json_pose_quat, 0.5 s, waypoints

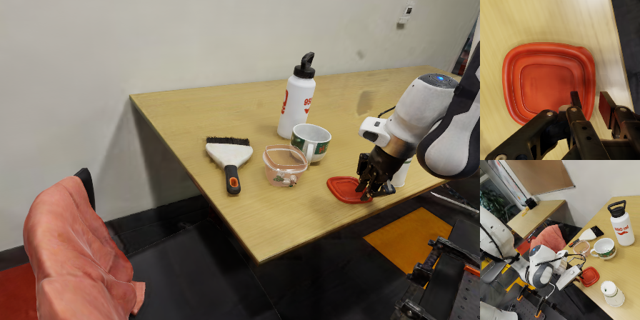R 402 -230 35, 17 -12 -98, -79 57 -21, 25. Camera 261 540 534, 49 -68 -54, -75 -64 12
{"arm": {"position": [0.402, -0.230, 0.035], "rotation": [0.047, -0.454, 0.885, -0.093], "gripper": 0.025}}

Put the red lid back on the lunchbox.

{"arm": {"position": [0.403, -0.229, 0.010], "rotation": [0.049, -0.456, 0.884, -0.092]}}
